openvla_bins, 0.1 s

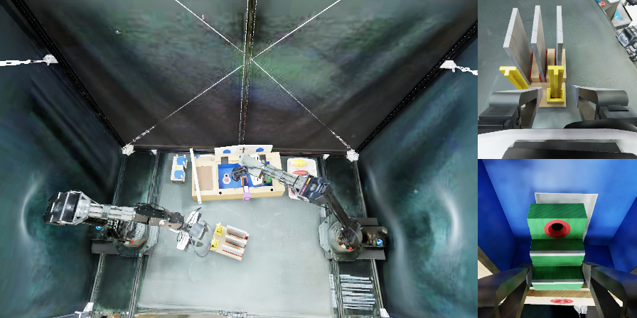R 136 80 1269, 50 35 79, -8 -89 45, 50. L -133 324 1063, 65 52 55, -32 85 -42, 38. Camera 1249, 3 -43 -90

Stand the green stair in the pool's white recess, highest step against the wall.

128 128 128 128 128 129 27 128 128 128 128 128 128 149
